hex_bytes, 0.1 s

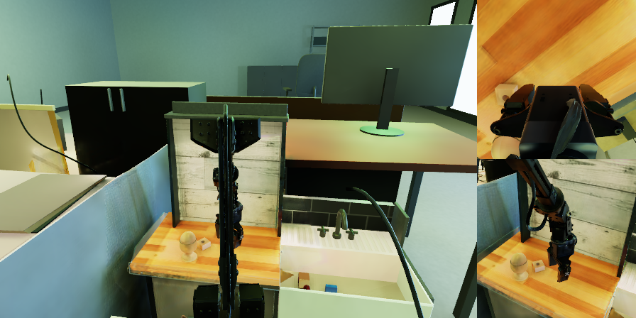R -27 459 645, -1 100 3, 69 3 -72, 55. Camera 605, 0 34 94, 100 0 0

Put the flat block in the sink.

7B970D7F381A7F581F020
